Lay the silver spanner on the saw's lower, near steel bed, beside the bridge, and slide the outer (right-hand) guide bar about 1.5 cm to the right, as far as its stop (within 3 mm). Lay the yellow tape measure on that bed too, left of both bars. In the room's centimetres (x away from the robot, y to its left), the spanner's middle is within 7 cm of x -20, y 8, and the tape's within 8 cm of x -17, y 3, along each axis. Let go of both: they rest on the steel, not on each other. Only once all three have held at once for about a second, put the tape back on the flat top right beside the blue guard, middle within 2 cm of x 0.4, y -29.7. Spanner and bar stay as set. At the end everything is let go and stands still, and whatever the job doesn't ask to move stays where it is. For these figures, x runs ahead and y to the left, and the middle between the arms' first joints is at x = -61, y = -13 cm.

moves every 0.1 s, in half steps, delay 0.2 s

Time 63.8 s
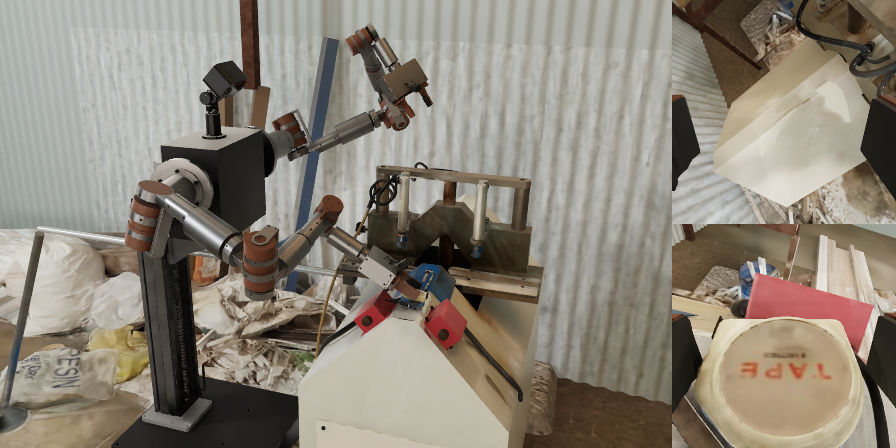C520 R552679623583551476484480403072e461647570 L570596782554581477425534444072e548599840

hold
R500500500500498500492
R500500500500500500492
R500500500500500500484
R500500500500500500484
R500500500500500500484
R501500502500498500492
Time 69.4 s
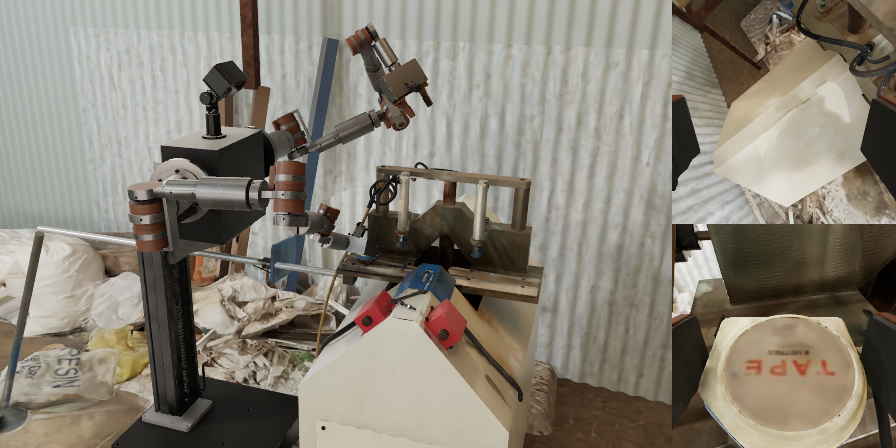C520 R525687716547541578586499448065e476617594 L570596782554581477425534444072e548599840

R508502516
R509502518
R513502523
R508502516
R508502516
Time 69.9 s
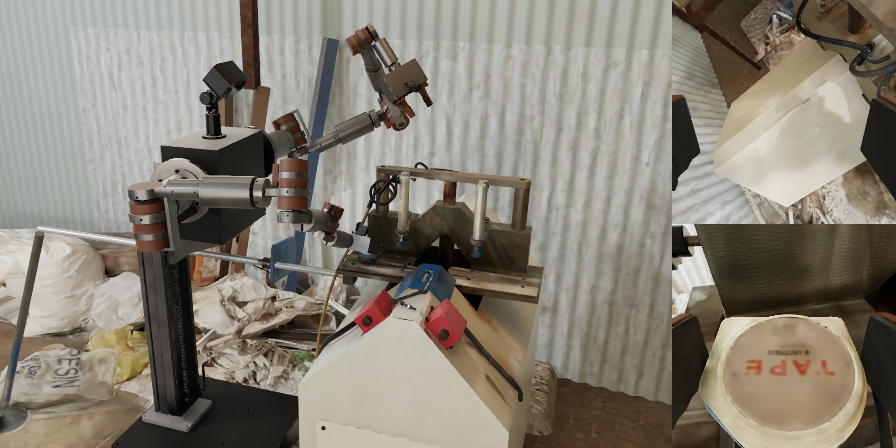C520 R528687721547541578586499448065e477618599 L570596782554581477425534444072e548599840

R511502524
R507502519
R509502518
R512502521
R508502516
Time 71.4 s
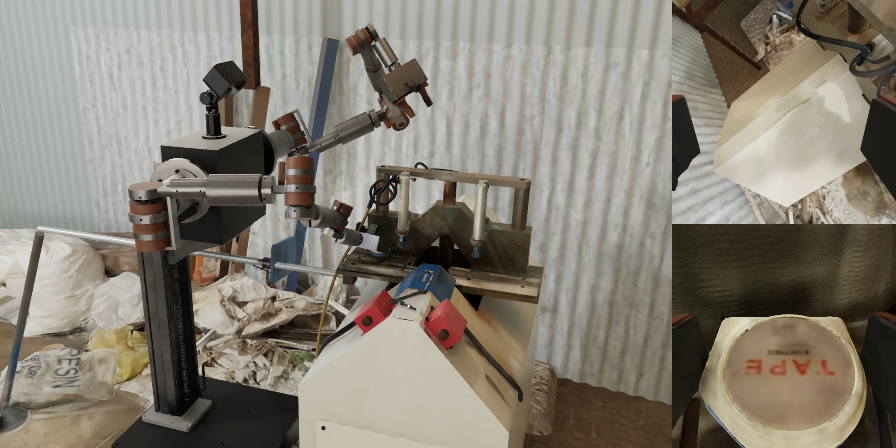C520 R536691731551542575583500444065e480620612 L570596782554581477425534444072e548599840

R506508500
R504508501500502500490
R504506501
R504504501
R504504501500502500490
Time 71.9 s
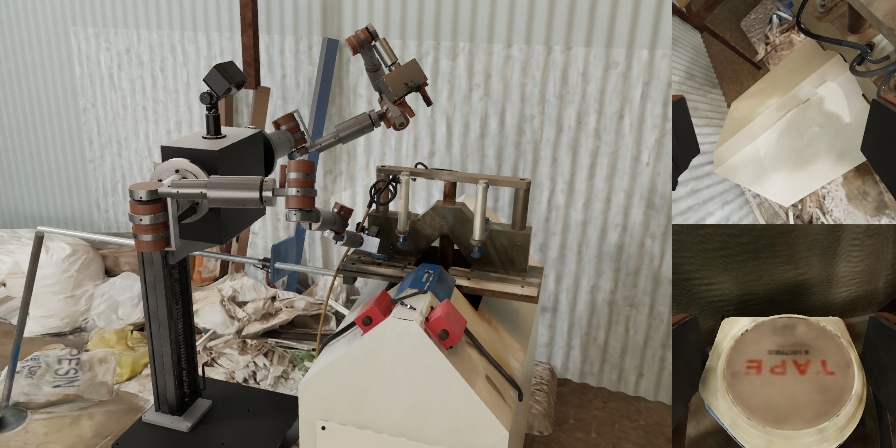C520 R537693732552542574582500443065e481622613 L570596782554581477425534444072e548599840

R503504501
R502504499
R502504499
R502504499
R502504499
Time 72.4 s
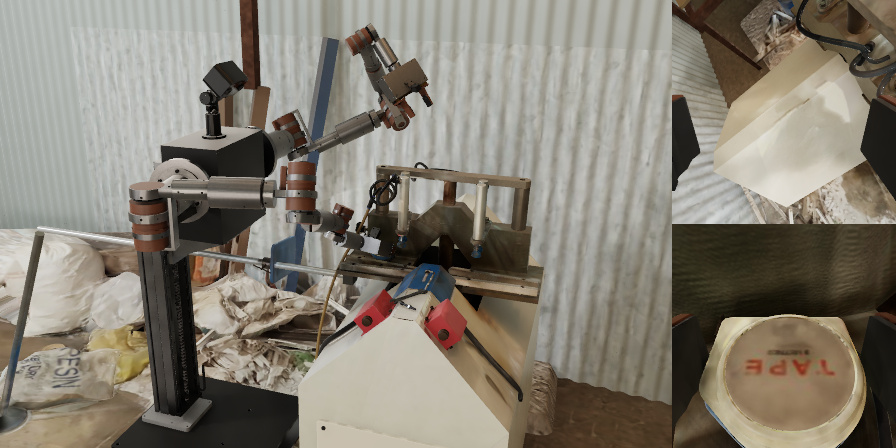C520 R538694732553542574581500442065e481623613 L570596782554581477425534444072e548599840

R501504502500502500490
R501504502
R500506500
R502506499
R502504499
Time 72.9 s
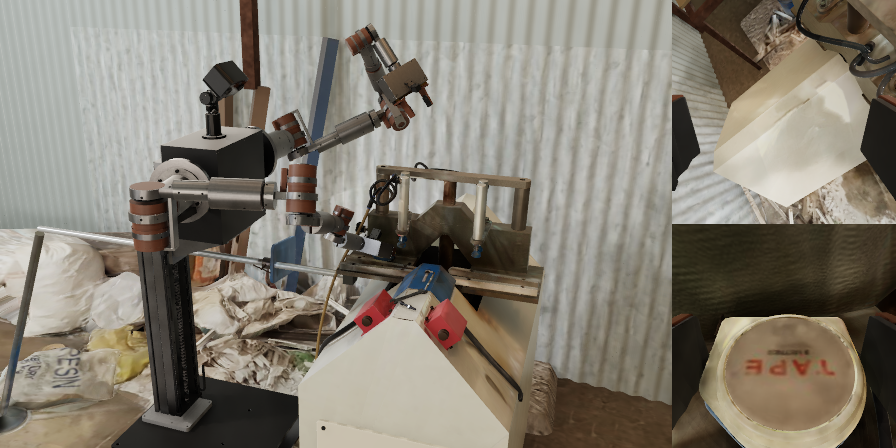C520 R538695732553542573581500441065e481625613 L570596782554581477425534444072e548599840

R502502499
hold
hold
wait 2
R500502500500500500514
R500500500500500500508
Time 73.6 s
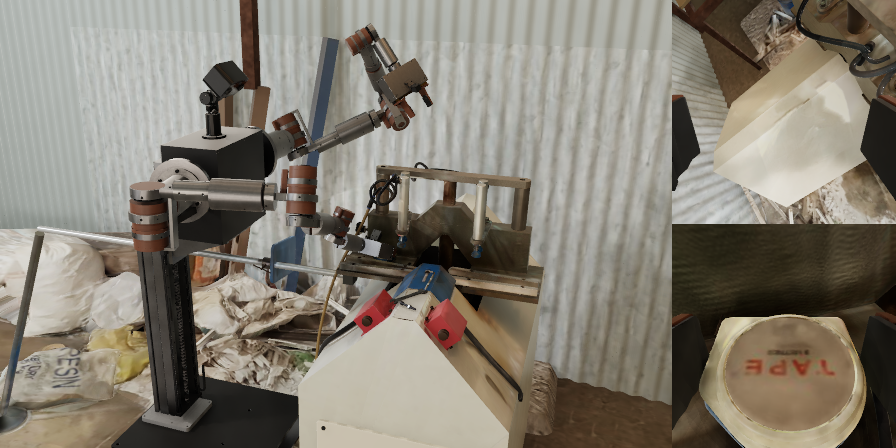C520 R539696731554542573581500441065e481625613 L570596782554581477425534444072e548599840

hold
hold
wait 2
R496498495
R491494488
R488490485
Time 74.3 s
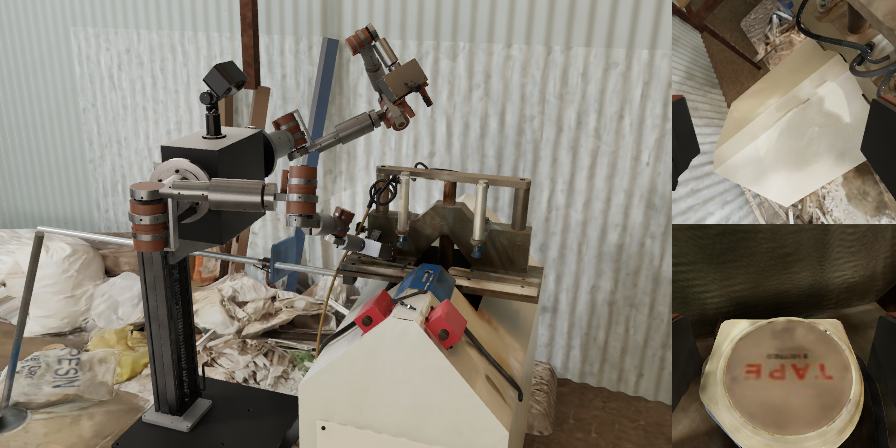C520 R539696732553542573581500441073e481625613 L570596782554581477425534444072e548599840

R487488481
R491494488
R491494488
R487490481
R493492488
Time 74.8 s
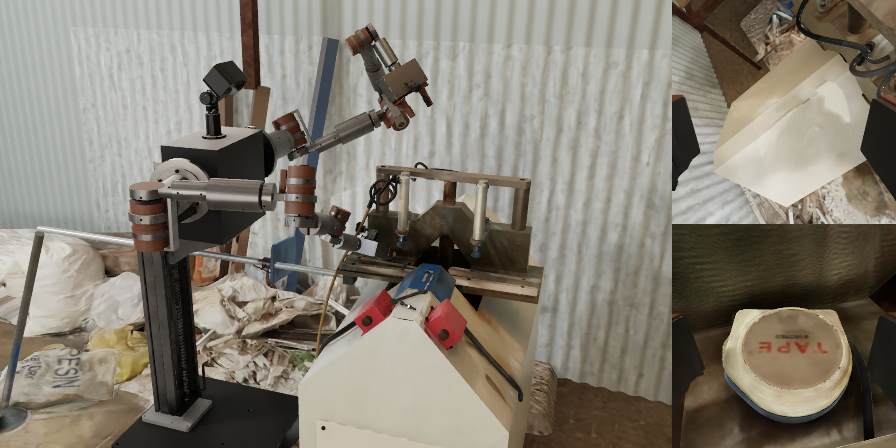C520 R535694728553542574581500441073e480624609 L570596782554581477425534444072e548599840

R493492488
R487490481
R491494488
R493494488
R489490483
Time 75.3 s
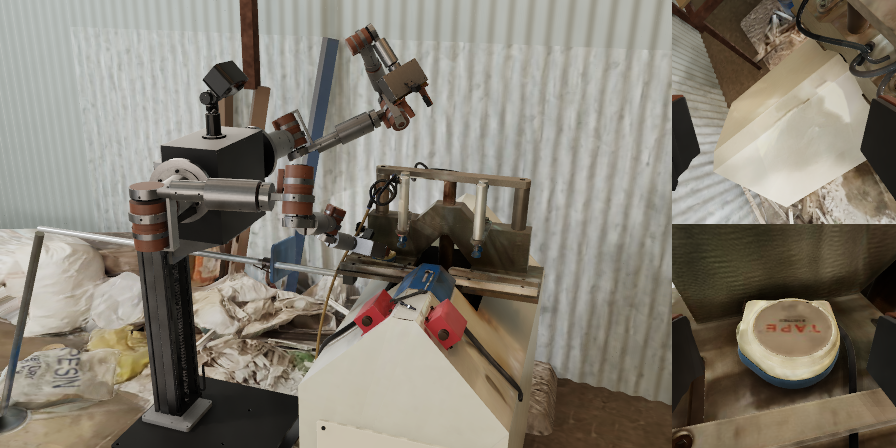C520 R533692724553542573581500441073e479622604 L570596782554581477425534444072e548599840

R493492488
R491490488
R489484487
R493478488
R495474491
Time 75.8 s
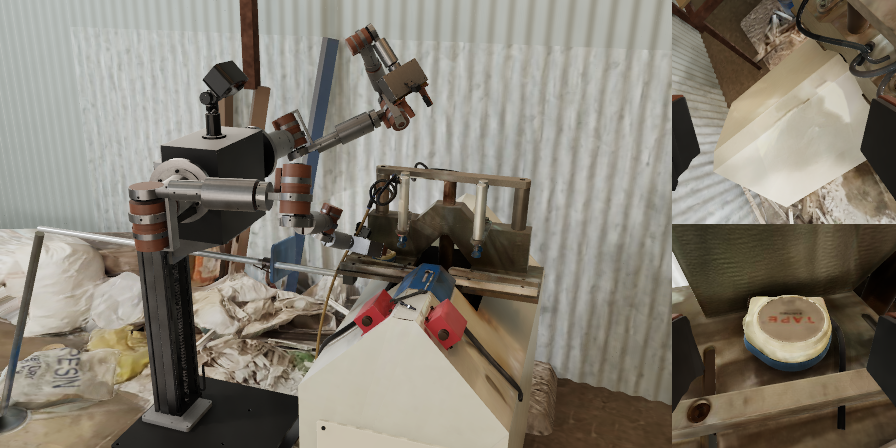C520 R530689721553542574581500442073e478620600 L570596782554581477425534444072e548599840

R496484495
R498484494
R498476494
R499484496
R499488496
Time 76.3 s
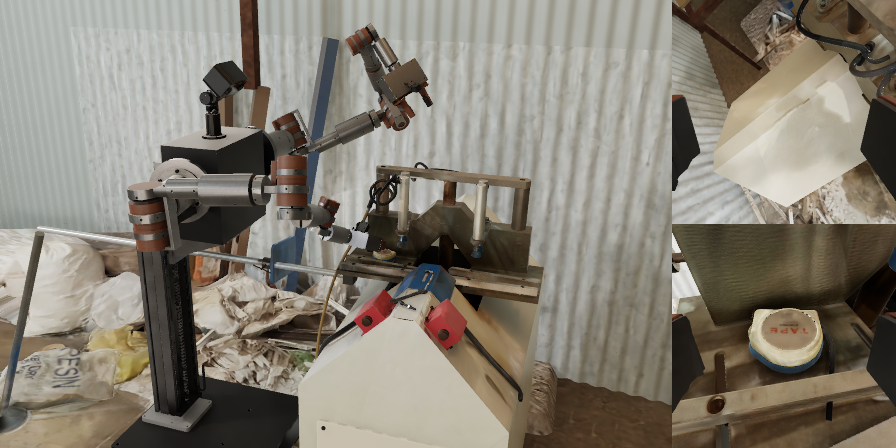C520 R529683719553542574581500442073e477615598 L570596782554581477425534444072e548599840

R497484497
R497490499
hold
hold
hold
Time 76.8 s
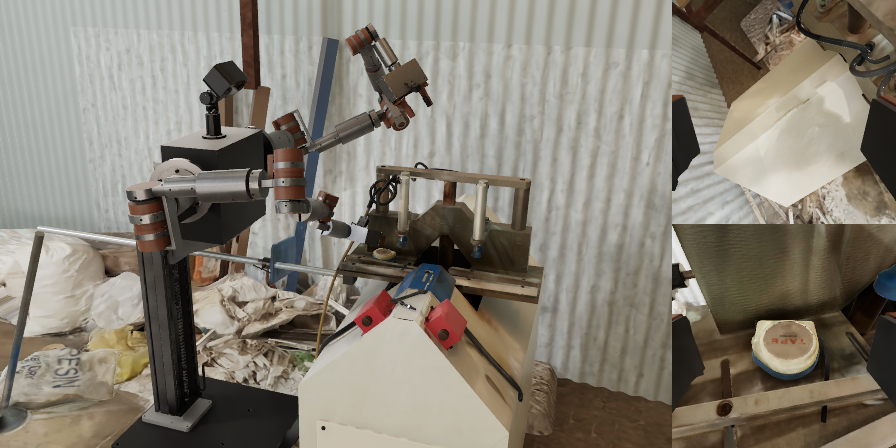C520 R528680719553541574581499442073e476611597 L570596782554581477425534444072e548599840

R513500476500502500500e495494485
R542500410497508499500e477474449
R569496331493514498500e452452409
R575488267491520499500e425436380
R564480230492524501500e400434370
R537476225496524501500e385444376
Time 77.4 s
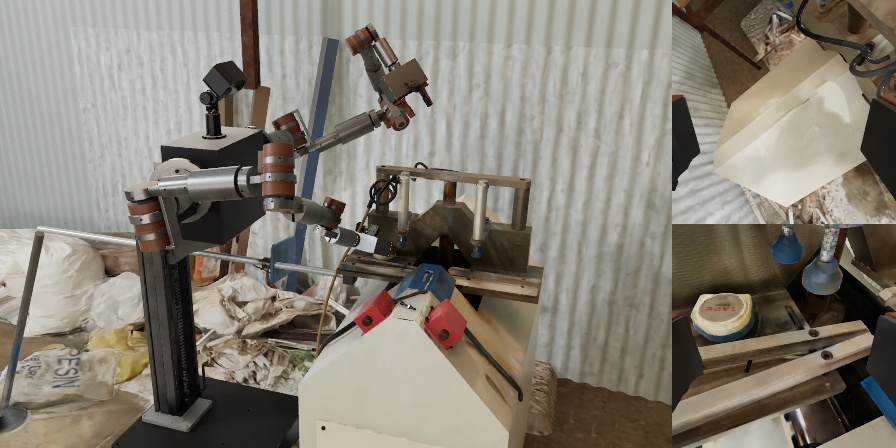C520 R538680693558544569577498436073e468605584 L570596782554581477425534444072e548599840

R511478252501524504500e383458393
R490484306502520506500e402470423
R487490381501514504500e437484455
R493496458e474496482
R498500494
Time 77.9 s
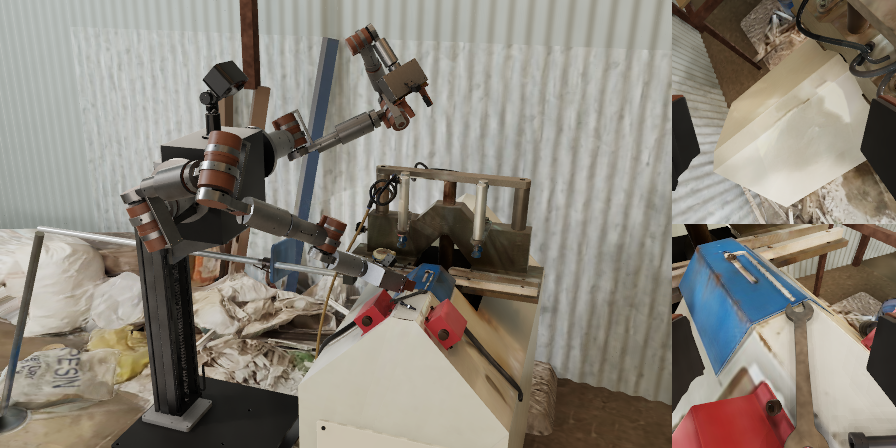C520 R543676631569547555563500422073e443593557 L570596782554581477425534444072e548599840

hold
hold
hold
hold
R503506501500500500492
R506512504500500500492
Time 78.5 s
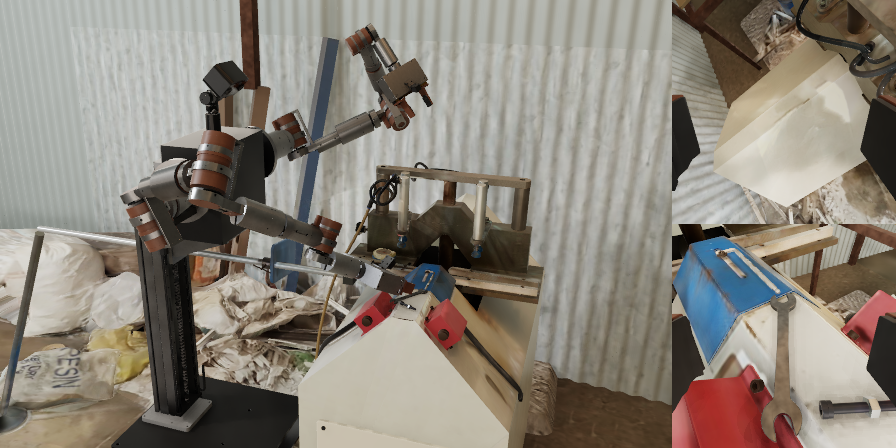C520 R542676628569548555562501421073e440593555 L570596782554581477425534444072e548599840

R503508503500500500484
R501508504500502500484
R504510505500502500484
R504510505500500500484
R503510503500500500484
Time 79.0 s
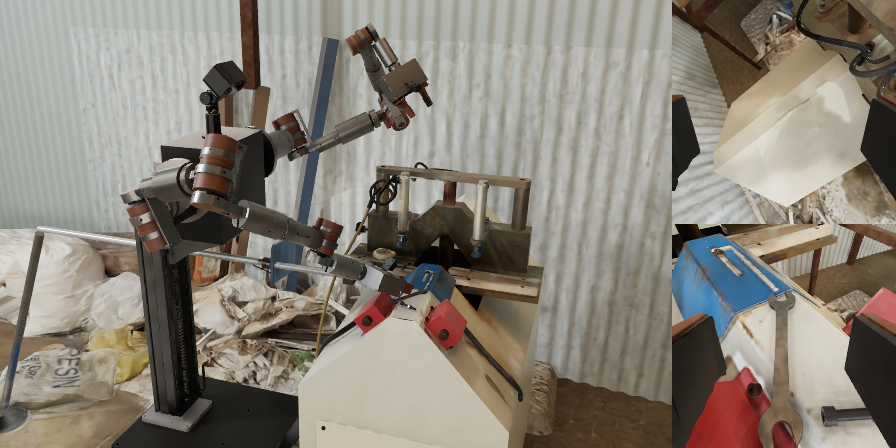C520 R543677629570547554561501421049e441594555 L570596782554581477425534444072e548599840

R501508502500500500485
R501508502500500500492
R503506501
R503506501
R501506502
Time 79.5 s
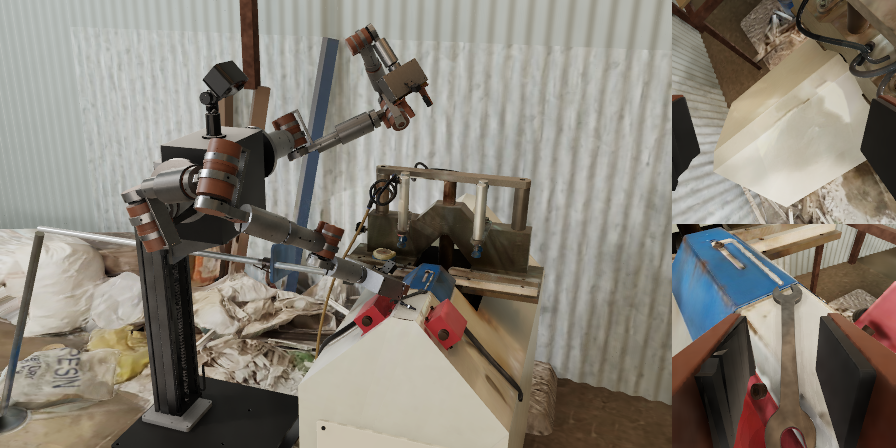C520 R543680631569547554561501421027e443597555 L570596782554581477425534444072e548599840

R501506502
R501506502
R501506502
R501506502
hold
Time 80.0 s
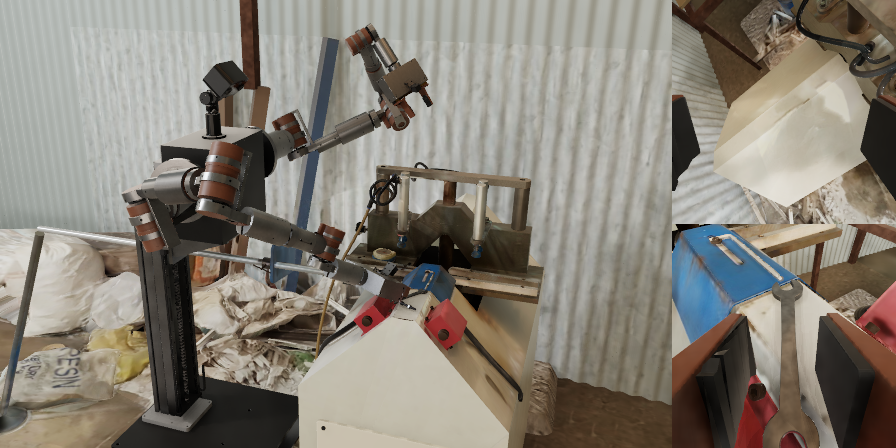C520 R544681631569547554561501421027e443598555 L570596782554581477425534444072e548599840

R502504499
R502504499
R500504500
R500504500
R500504500
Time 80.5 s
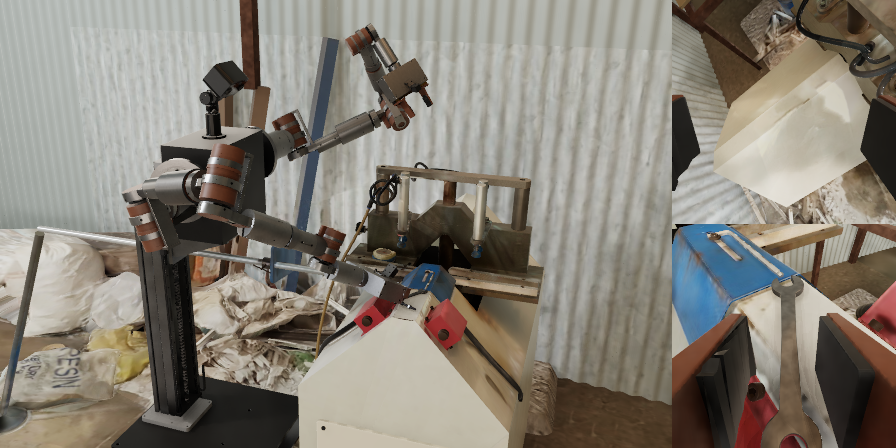C520 R544682631569547554561501421027e444599555 L570596782554581477425534444072e548599840

R501506502
R503506501
R500502500
hold
hold
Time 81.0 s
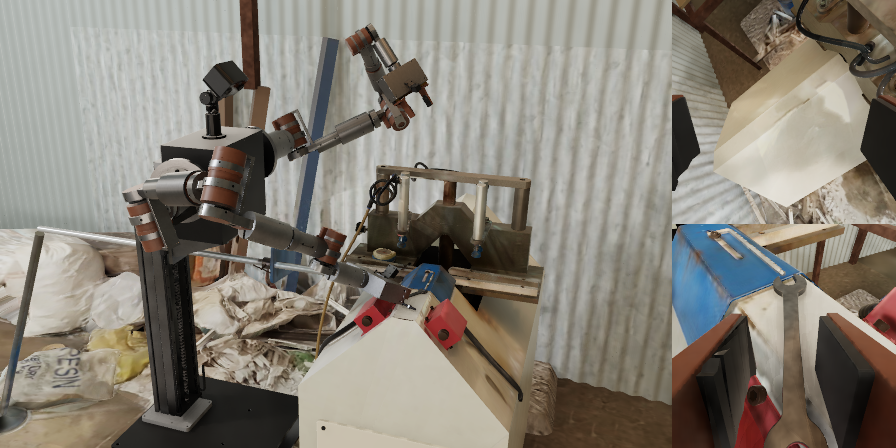C520 R544683632569547555561501421027e444600555 L570596782554581477425534444072e548599840

hold
R502500499500502500474
R500500500500502500474
R498500501500500500491
R500500500500500500491
R502500499500500500491
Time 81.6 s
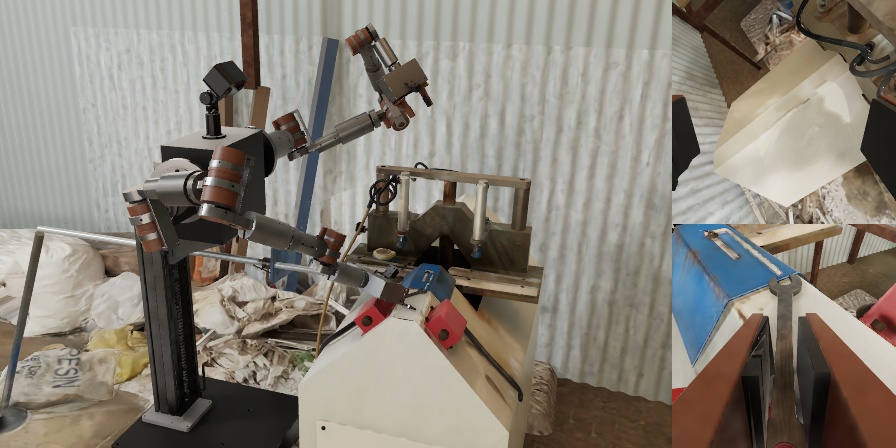C520 R545683632570547554561501421010e444600555 L570596782554581477425534444072e548599840

R500494500
R500486500
R500480500
R500476500
R500476500
R500476500
R501478502
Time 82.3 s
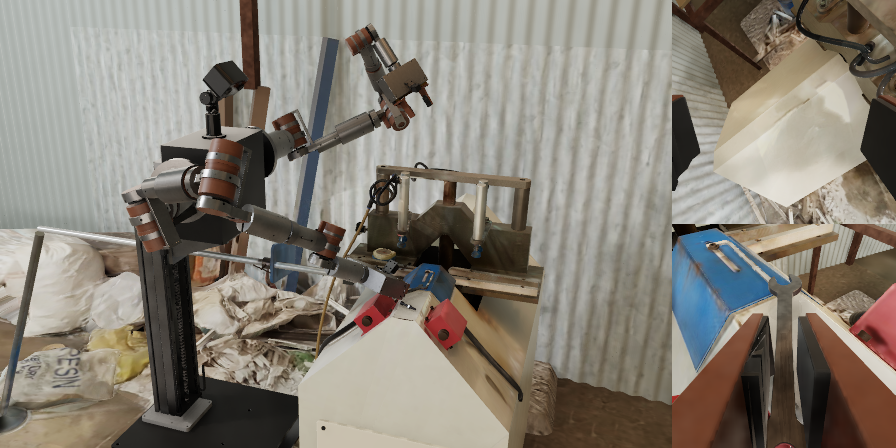C520 R545679631570547553561500421010e443596556 L570596782554581477425534444072e548599840

R501482502
R500490500
hold
hold
hold
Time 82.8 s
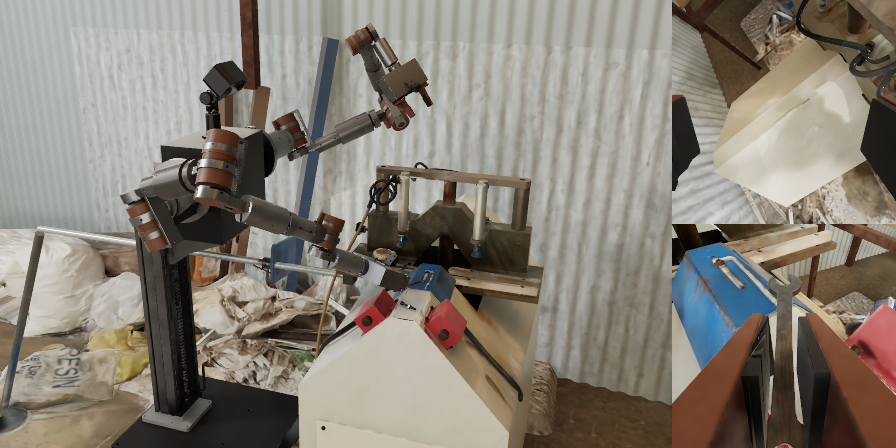C520 R545675631570547553561500421010e443592558 L570596782554581477425534444072e548599840

R501500521503494501491e511504507
R501502580505476502491e537514525
R493508647508458504491e568528548
R471518697508444510491e588544568
R445532720508436516491e596560584
R424544714505436519491e594572596
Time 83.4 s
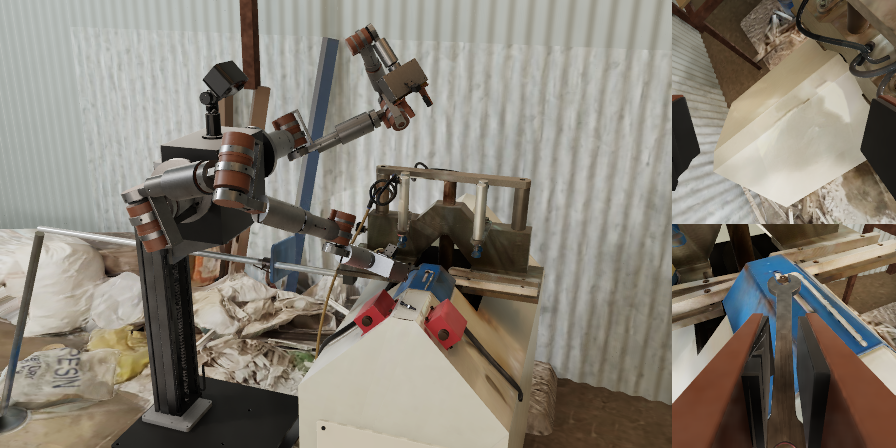C520 R543676654554546571578506437010e452597565 L570596782554581477425534444072e548599840

R411548689502444525491e580578599
R412546651497452522491e562574590
R427538611498464518491e544560575
R455524565499480509491e523538547
R483510523499492503491e509514518
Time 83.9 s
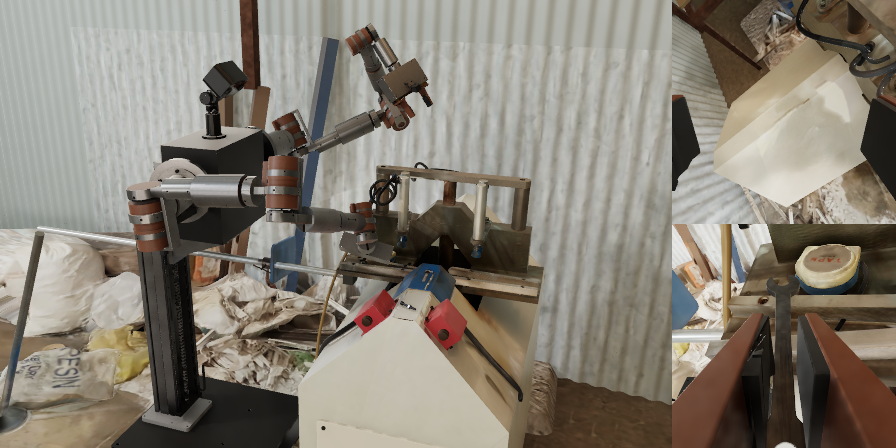C520 R521686703501550587596525485010e473613588 L570596782554581477425534444072e548599840

hold
hold
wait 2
R503500508
R504502518
R504504524
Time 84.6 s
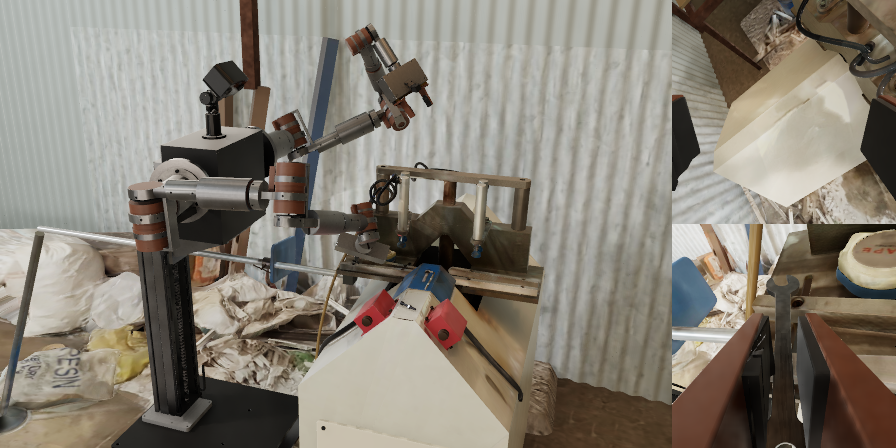C520 R518689709494551586596527491010e476618594 L570596782554581477425534444072e548599840

R503502526
R502502518
R502502518
R504502524
R502502518
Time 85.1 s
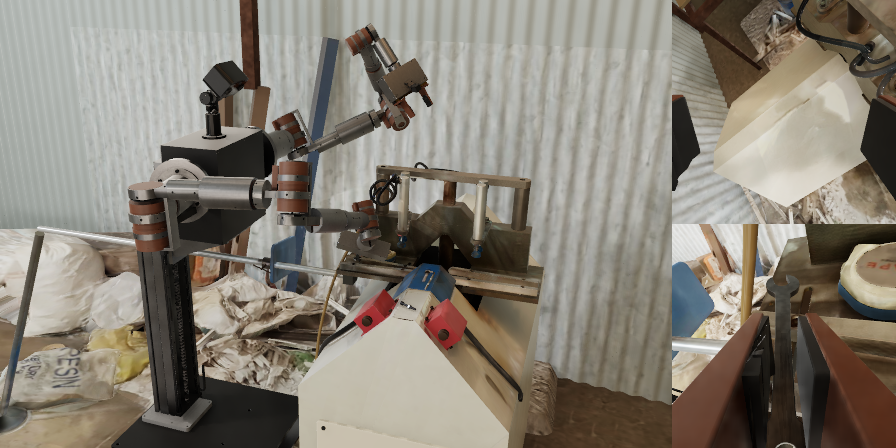C520 R519689714493550586596527491010e477619598 L570596782554581477425534444072e548599840

R502502518
R502504525
R501502521
R502502518
R504502524
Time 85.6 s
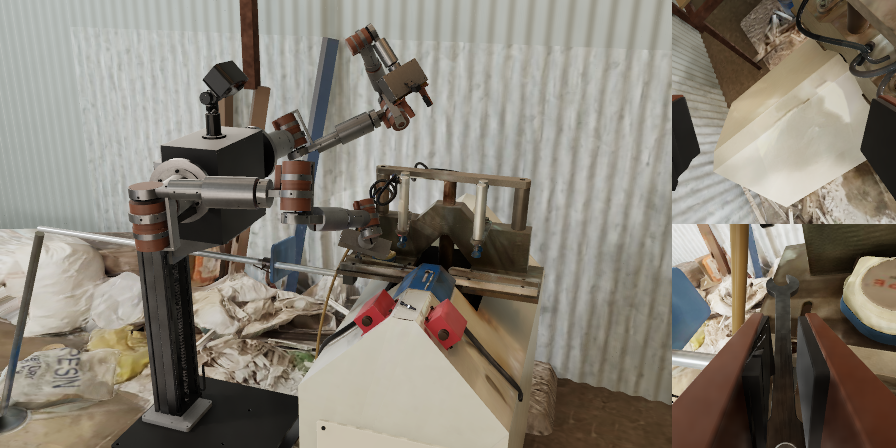C520 R520690720493551586596527491010e479620603 L570596782554581477425534444072e548599840

R502502518
R501502521
R503504526
R502502518
R502502518
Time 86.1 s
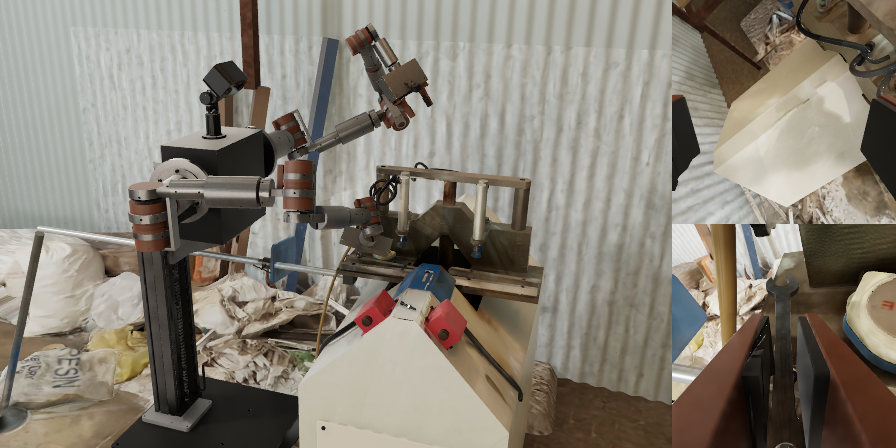C520 R521690726494551586596527491010e480621608 L570596782554581477425534444072e548599840

R504504524
R502502518
R502504516
R502506518
R500506519
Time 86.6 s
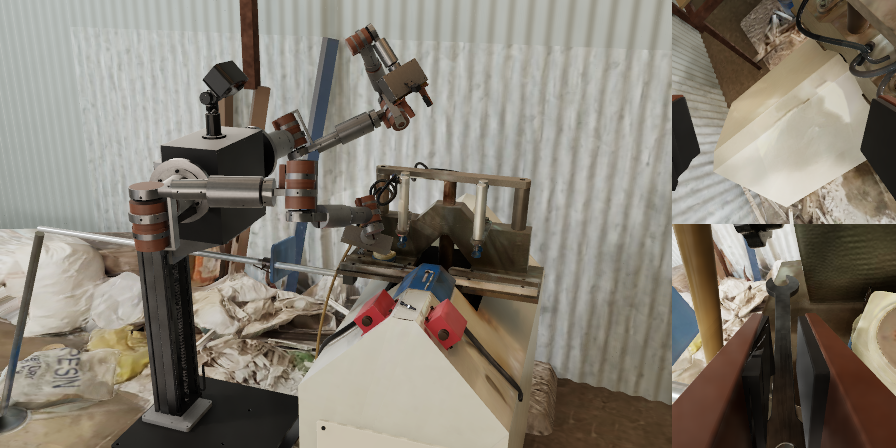C520 R522691731494550586596527491010e481622613 L570596782554581477425534444072e548599840

R500502511
R500504511
R500506513501502502491
R500506513
R502506510
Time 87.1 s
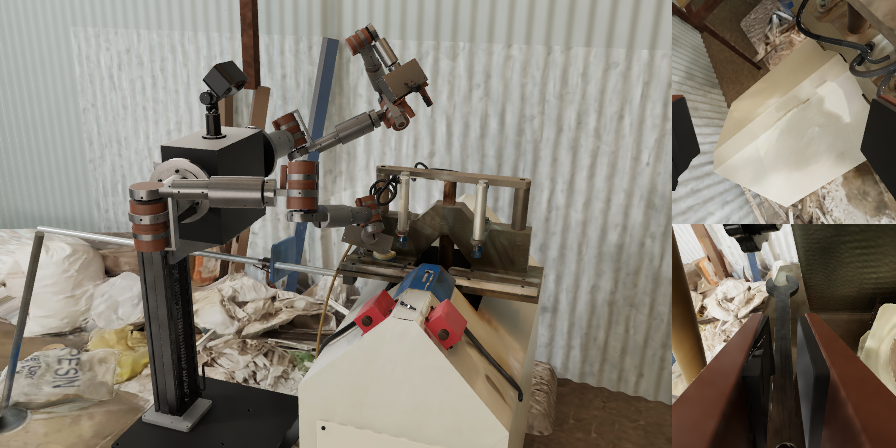C520 R522692735494550586596527491010e481623617 L570596782554581477425534444072e548599840

R501504508
R499504509
R499506509
R500506506
R500504506
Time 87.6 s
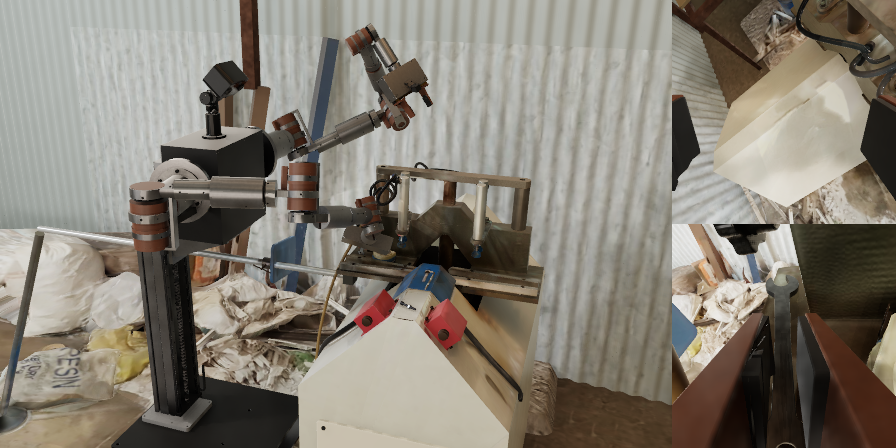C520 R522694737494550586596528491010e481625619 L570596782554581477425534444072e548599840

R500504506
R501504504
R501504504
R499504504
R499504503
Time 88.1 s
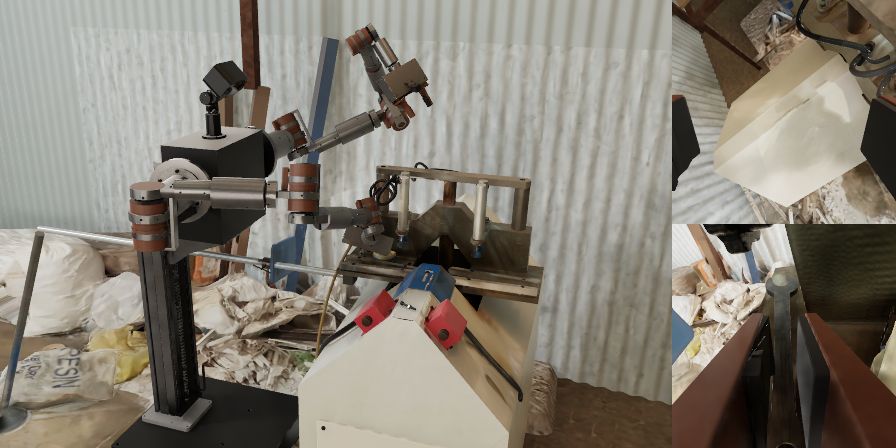C520 R523695739494550586595528490010e481626621 L570596782554581477425534444072e548599840

R501504502
R501504502
R499504503
R499504503e500512494
R501504502e500514494
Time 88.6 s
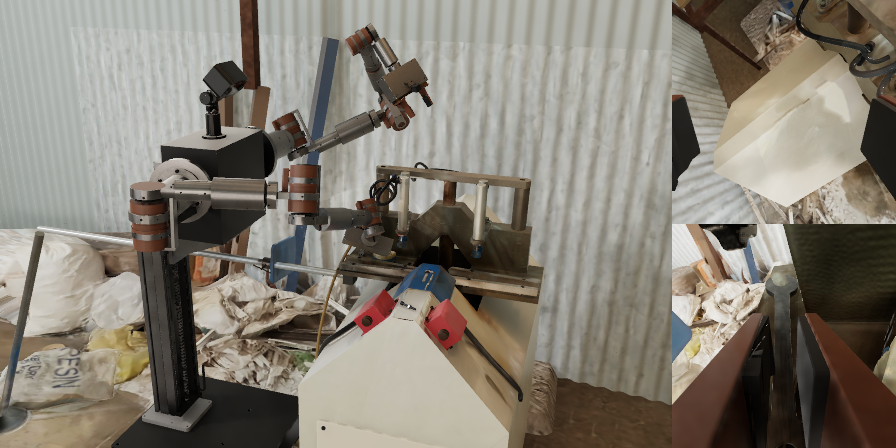C520 R523696739494550586595528490010e481627621 L570596782554581477425534444072e548599840

R499504503
R501504502
R501504502
hold
hold
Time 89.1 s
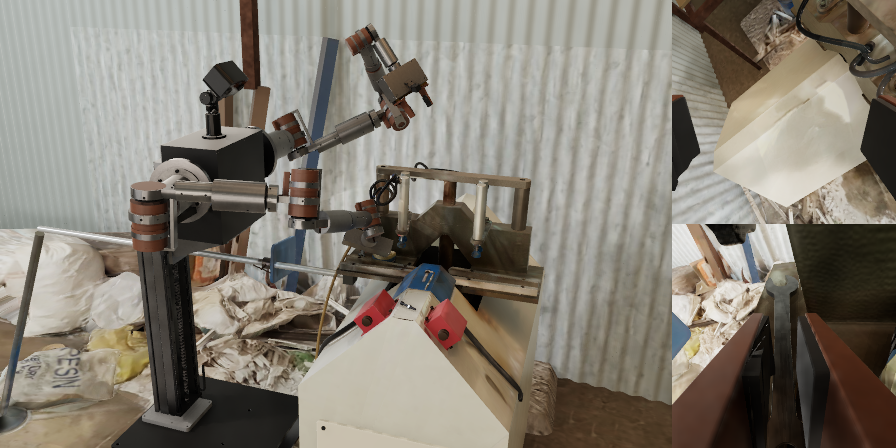C520 R523697740494550586596528490010e481629621 L570596782554581477425534444072e548599840

hold
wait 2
R500500500500502500514
R500500500500502500510
hold
hold
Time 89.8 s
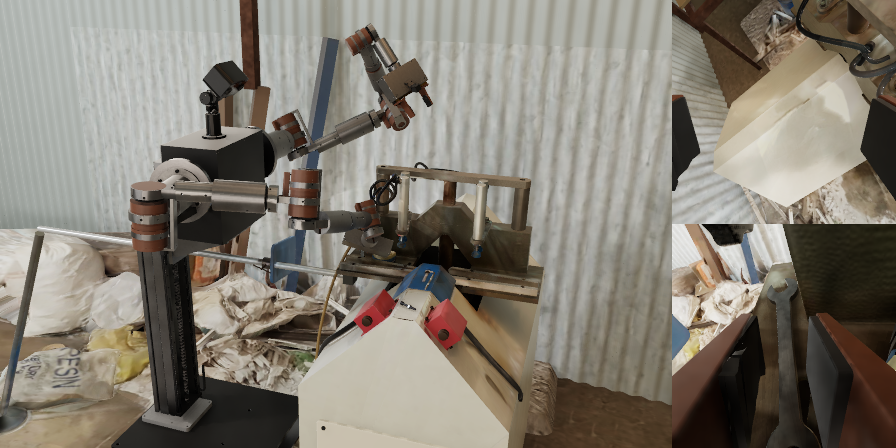C520 R523697740495550587595528490020e481629621 L570596782554581477425534444072e548599840

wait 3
R499494498
R499490496
R499488498
R501488497
R501492497
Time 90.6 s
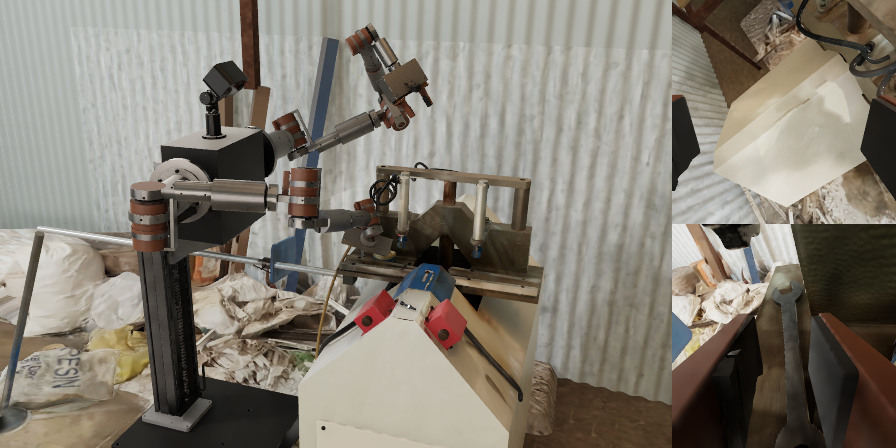C520 R522696740494550586596528490021e481628621 L570596782554581477425534444072e548599840

hold
hold
hold
R499496492
R498492484
R499490479499498498500
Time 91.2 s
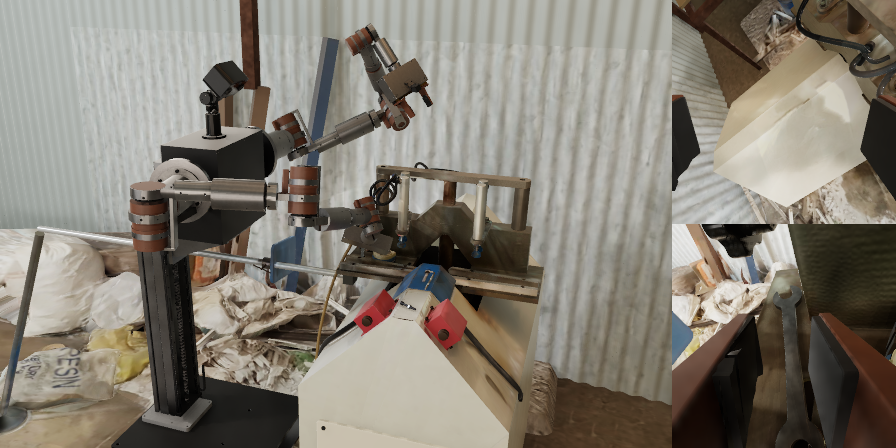C520 R522694739494550586596528490021e481627620 L570596782554581477425534444072e548599840

R498490475
R500492483
R500494481497500499500
R498494475492502496500
R500494481495502498500
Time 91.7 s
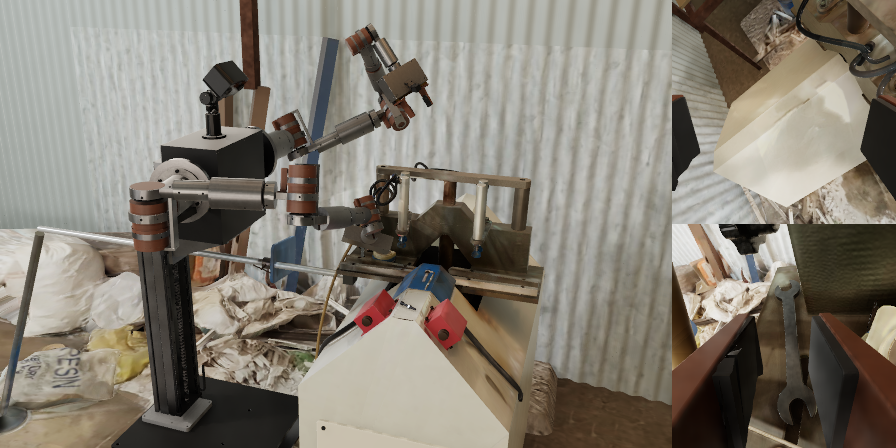C520 R522692734494551586596527490021e481624615 L570596782554581477425534444072e548599840

R496496482492502495500
R494498477484506491500
R495498481487504492500
R495498481487504492500
R493500475483506489500
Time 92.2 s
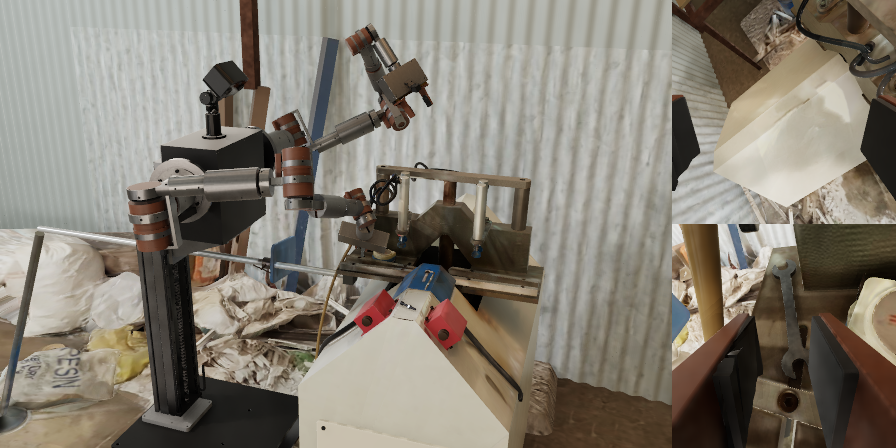C520 R521691728500558581596522484021e480613613 L570596782554581477425534444072e548599840

R495498481486502490500
R493500481485504493500
R491500476481506490500
R491498482486502490500
R491502486487504492500
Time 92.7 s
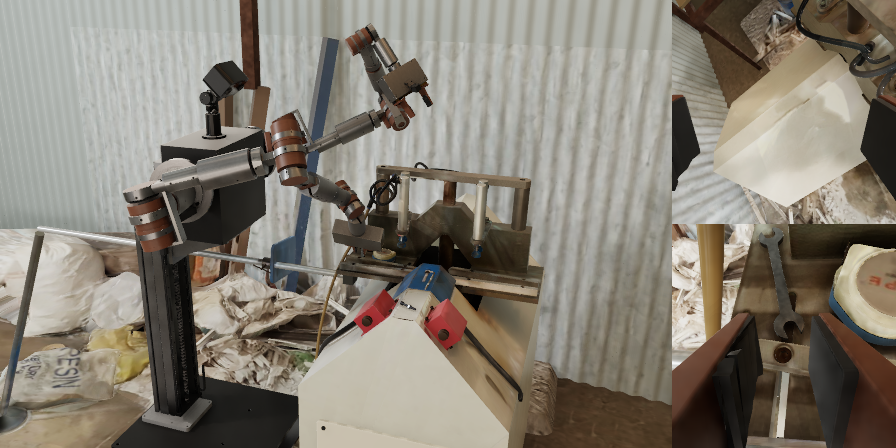C520 R519691723509569572597511477021e476598617 L570596782554581477425534444072e548599840

R486506484483506489500
R489512487487502492500
R495516493492500496500
R497520497
R497522499
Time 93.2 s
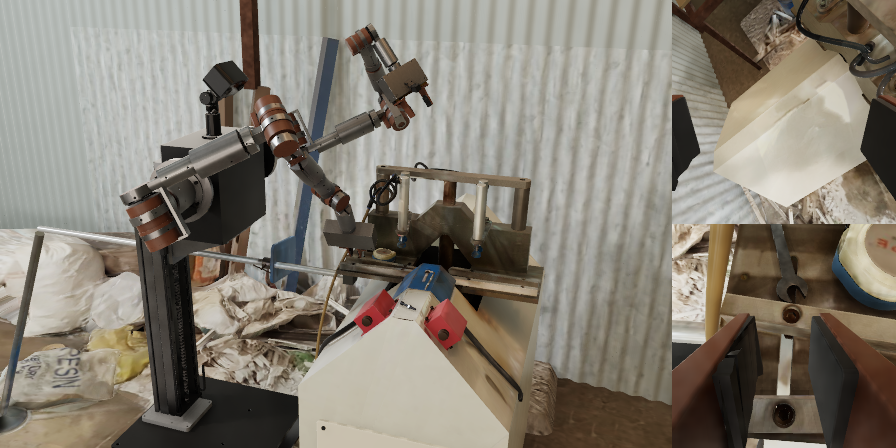C520 R517693719517577562596500473021e471584627 L570596782554581477425534444072e548599840

R499516496
R497512492
R498506490
R496502489
R495500487
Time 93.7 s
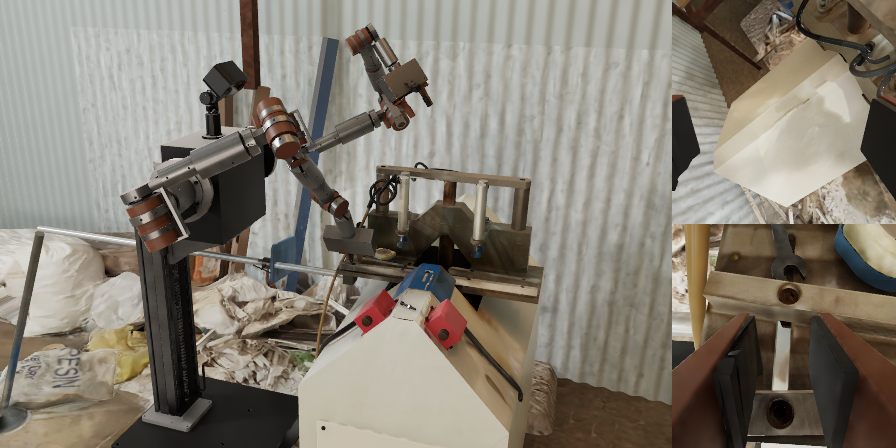C520 R516697718517577562596500473021e471585628 L570596782554581477425534444072e548599840

R495500487
R498500488
R498502490
R497500492
R498500494
